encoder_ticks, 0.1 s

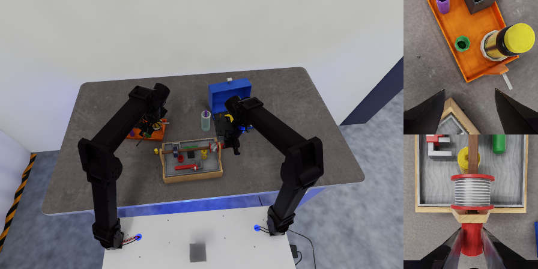R joints 20 99 83 -67 -17 -72, 308 -140 131, -1 31 -95, 100 5 1, 21. L joints -25 119 114 -73 -16 -82, 420 152 152, 28 17 -95, 82 -55 15, 52. Camera -127 -16 881, 55 -4 -83, -8 -100 -1
2274,3173,2992,1291,1860,1228,21,1758,3399,3343,1213,1862,1118,52

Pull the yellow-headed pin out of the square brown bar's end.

2274,3173,2992,1291,1860,1228,0,1788,3339,3281,1203,1963,1069,47
